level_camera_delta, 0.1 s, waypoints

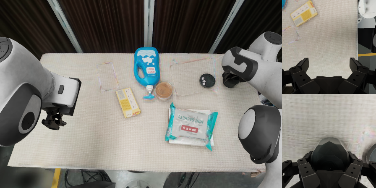R 467 867 435, 0 100 0, -100 0 -7, 68. L -240 571 181, 0 100 3, -13 3 -99, 85. Camera 897, 0 93 38, 100 0 0

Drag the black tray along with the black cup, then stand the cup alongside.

R498503500500500500517
